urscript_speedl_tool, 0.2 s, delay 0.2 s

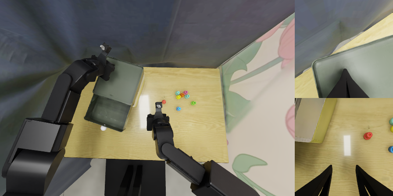R 30 609 -9, -13 90 41, 99 12 5, 42. L -173 526 229, 35 81 47, 80 1 -60, 0. Base. Camera 752, -1 99 14, 100 1 0

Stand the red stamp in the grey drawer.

speedl(in_tool([0.077, 0.131, 0.155, -0.17, -0.01, -0.05]), a=5) # right
rq_move(159) # right
speedl(in_tool([0.000, 0.000, 0.000, 0.00, 0.00, 0.00]), a=5) # left
rq_move(255) # left
set_base([0.000, 0.000, 0.00])
